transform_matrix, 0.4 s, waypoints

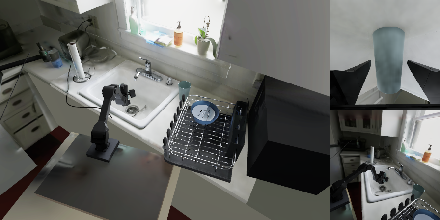R 591 162 -113, 78 46 -43, -51 86 0, 86. Camera -546 -543 1000, 67 20 -71, 29 -96 0
matrix: -0.369 -0.510 0.777 0.591 -0.224 0.860 0.458 0.162 -0.902 -0.005 -0.431 -0.113; gripper: 0.086

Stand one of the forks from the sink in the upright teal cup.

matrix: -0.369 -0.517 0.773 0.581 -0.227 0.856 0.464 0.156 -0.901 -0.004 -0.433 -0.103
